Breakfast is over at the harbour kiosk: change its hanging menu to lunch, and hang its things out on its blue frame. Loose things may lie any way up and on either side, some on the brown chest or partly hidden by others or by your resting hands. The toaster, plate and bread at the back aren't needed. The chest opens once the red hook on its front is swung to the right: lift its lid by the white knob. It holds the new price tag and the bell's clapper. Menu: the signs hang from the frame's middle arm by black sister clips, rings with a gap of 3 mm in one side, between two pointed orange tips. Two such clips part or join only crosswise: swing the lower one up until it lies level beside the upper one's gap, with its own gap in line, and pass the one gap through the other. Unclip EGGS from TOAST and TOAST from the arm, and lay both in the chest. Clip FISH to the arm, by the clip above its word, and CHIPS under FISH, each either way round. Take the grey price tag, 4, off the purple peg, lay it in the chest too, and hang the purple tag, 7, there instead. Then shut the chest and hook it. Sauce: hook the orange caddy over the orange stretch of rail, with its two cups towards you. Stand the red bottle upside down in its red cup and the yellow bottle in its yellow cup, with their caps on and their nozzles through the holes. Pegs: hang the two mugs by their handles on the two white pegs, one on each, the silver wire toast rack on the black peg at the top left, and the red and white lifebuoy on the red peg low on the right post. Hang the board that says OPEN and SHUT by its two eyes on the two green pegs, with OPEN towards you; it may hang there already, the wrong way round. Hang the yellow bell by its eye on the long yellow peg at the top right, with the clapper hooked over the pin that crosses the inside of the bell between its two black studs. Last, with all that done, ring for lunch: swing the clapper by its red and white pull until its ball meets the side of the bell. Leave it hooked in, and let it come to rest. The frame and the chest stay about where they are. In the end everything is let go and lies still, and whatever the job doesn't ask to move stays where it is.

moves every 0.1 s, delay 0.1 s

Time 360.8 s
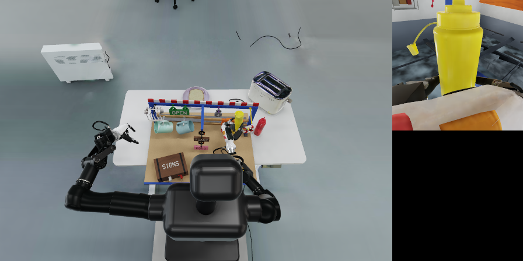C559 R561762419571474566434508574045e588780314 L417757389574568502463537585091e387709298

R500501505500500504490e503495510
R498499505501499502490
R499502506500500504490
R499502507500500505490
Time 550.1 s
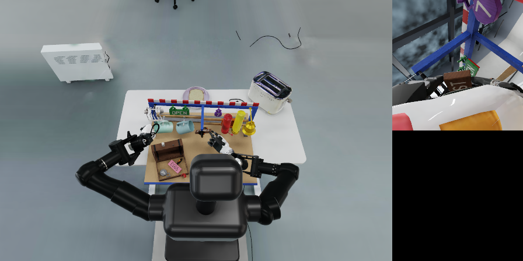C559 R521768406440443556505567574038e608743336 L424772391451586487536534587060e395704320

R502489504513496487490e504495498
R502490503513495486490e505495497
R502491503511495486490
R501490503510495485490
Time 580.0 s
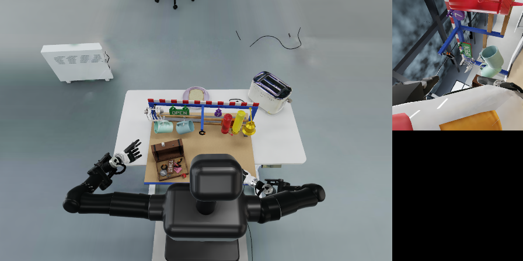C559 R549795368446454570480588542055e627739310 L419773391549484586494597522048e387709296

R486506494484506508500
R486506494484505508500
R486507495484506507500
R485506495484506507500
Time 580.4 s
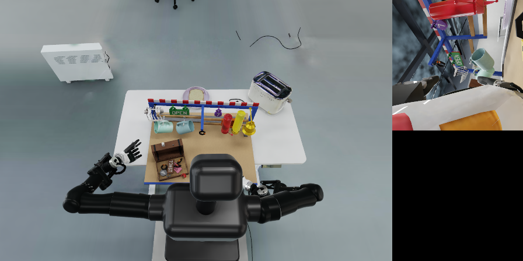C559 R544798366458468585473594522055e626741311 L419773391549484586494597522048e387709296

R485504496484505508500
R486504496484504508500e498507498
R486504496484504507500e498507498
R487505495483505507500
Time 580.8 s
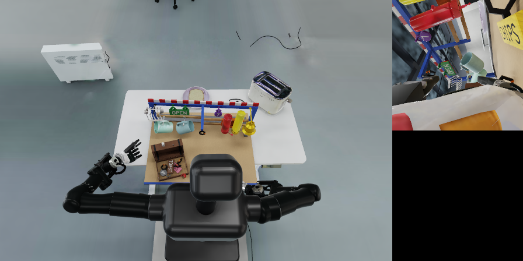C559 R539801364467487594465593501055e625743312 L419773391549484586494597522048e387709296

R486504496484504508500
R485504497484503508500
R486504498484503508500
R486503498485503508500
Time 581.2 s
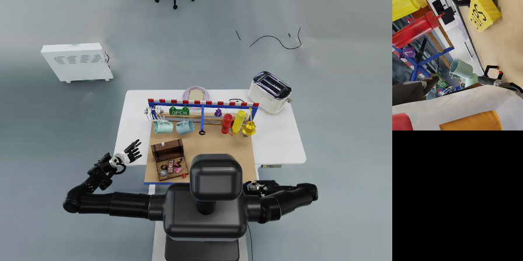C559 R534804362473506596455588482055e623745313 L419773391549484586494597522048e387709296

R486503497484503508500
R486503497484502508500
R486503498485502508500
R487505499484503508500
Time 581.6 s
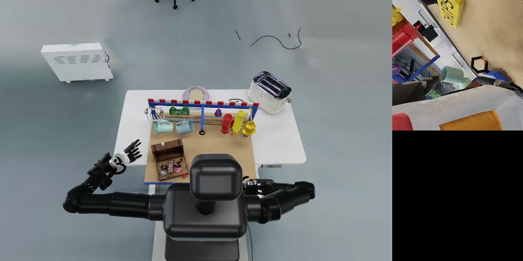C559 R529807360476527593445575464055e622747315 L419773391549484586494597522048e387709296

R487505499484502508500
R488504500485501508500
R488504500485502509500e495509501
R488505500484502509500e495510501
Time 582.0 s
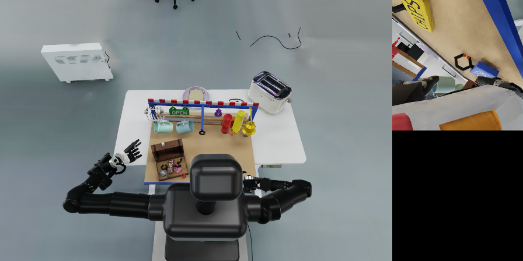C559 R523809358473548583435554447055e619750318 L419773391549484586494597522048e387709296

R489507498484502509500
R491505499487501508500
R493503500491501505500
R495503502493501504500
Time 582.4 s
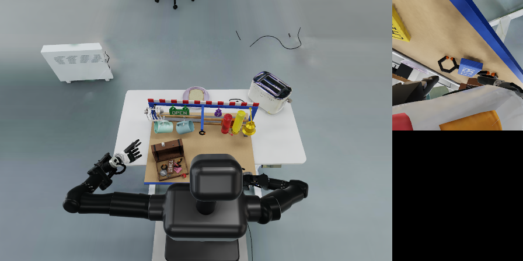C559 R518812357469561573429535439055e617753319 L419773391549484586494597522048e387709296

R494503501493501505500
R494503501493501505500
R496501501495500504500
R497502501495501504500
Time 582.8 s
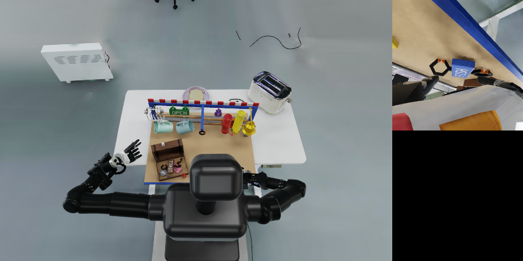C559 R516813356465566566427525437055e616754320 L419773391549484586494597522048e387709296

R495502501493501504500
R497502500495500503500
R499500502e499504497
R500500503e500504496
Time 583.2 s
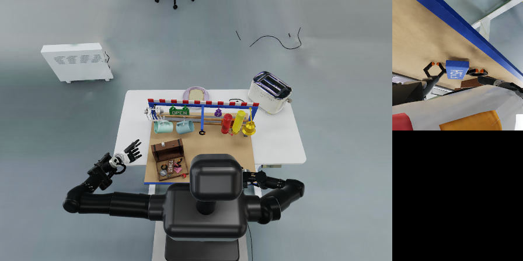C559 R515813356462569562426517436055e615755320 L419773391549484586494597522048e387709296

hold
hold
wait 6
R498504504
R495508508
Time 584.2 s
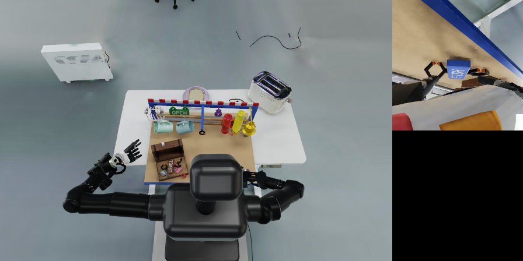C559 R515814357463569562425517436055e614757320 L419773391549484586494597522048e387709296

R496505507
R496504506
R496505506
R496505506
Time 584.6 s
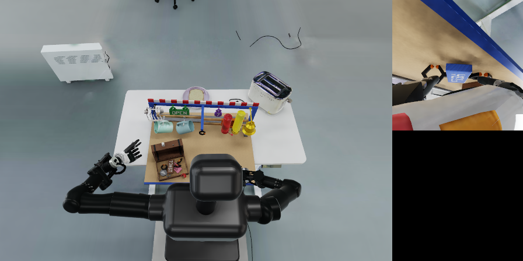C559 R513817359463569562425517436055e612758321 L419773391549484586494597522048e387709296

R497504504
R497503504
R497504504
R497504505
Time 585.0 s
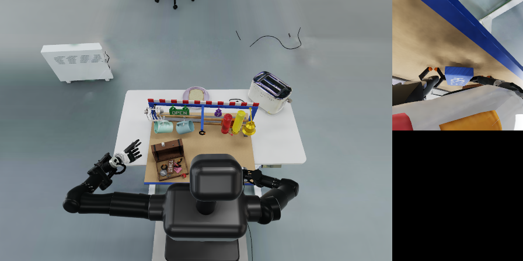C559 R512818361463569562425517436055e610760322 L419773391549484586494597522048e387709296

R498503504
R498501502
hold
hold
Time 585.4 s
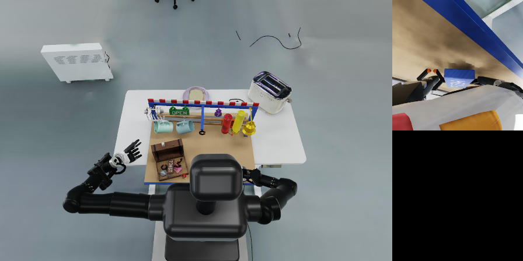C559 R511820362463569562425517436055e609761323 L419773391549484586494597522048e387709296

hold
hold
R500500500500501500460
R500500500500501500460
R500500499500500500467
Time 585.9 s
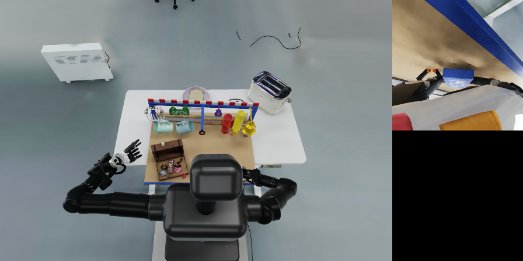C559 R511819362463569562425518436037e609761323 L419773391549484586494597522048e387709296

R500500499500500500468
R500500499500500500468
R500500499500500500468
hold
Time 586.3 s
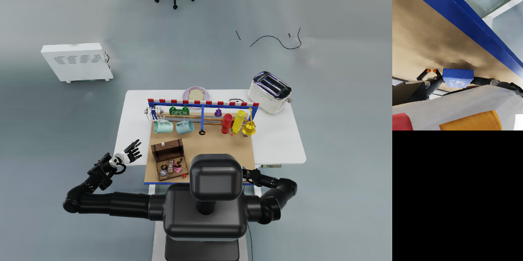C559 R511819362463569562425517436037e609760323 L419773391549484586494597522048e387709296

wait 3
R500491500
R500481500
R500479502
R500483502
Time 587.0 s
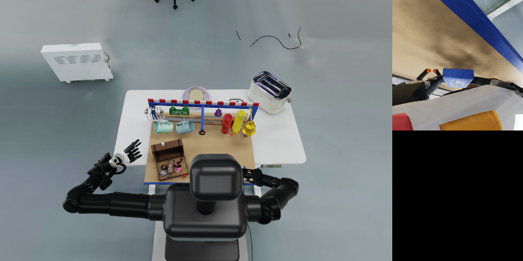C559 R511815361463569562425517436037e610759323 L419773391549484586494597522048e387709296

R500490502
R499495502
R500499502
R500499502
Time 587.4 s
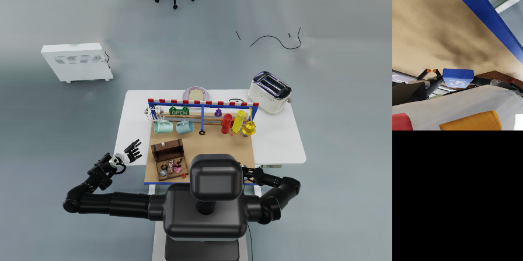C559 R511812362463569562425518436037e612757323 L419773391549484586494597522048e387709296

R499499502
R499499502
R500499501
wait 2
R501497499505498498490
R503494499510496496490
R504491498513495494490
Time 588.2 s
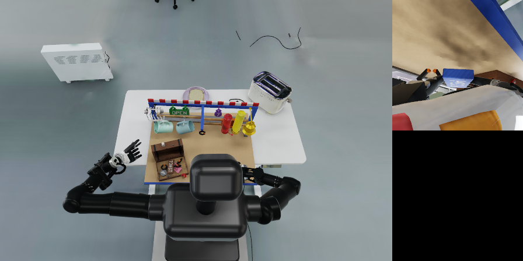C559 R512811362463565566427524436037e612756323 L419773391549484586494597522048e387709296

R504490498515494493490
R503489499516493493490
R504490500517493493490
R504490501517492494490
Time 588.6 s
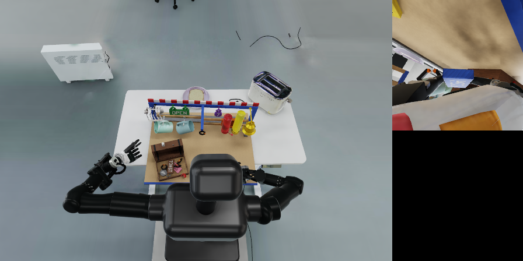C559 R513807362463554576436544437037e614753323 L419773391549484586494597522048e387709296

R504490501516492494490
R503489502516492494490
R503489503516492494490
R503489504517492494490
